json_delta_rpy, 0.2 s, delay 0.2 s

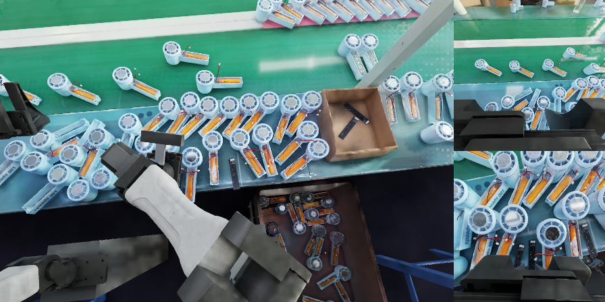R 202 -53 47, 40 -10 -91, -23 -97 1, 22. L 333 226 213, 70 -1 -71, -3 -100 -1, 74. Camera 71 -192 671, 32 -3 -95, -10 -100 0

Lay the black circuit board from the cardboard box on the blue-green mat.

{"right": {"position": {"x": 8.9, "y": -47.1, "z": 7.2}, "rotation": {"roll": -0.2, "pitch": 0.7, "yaw": -3.2}}}
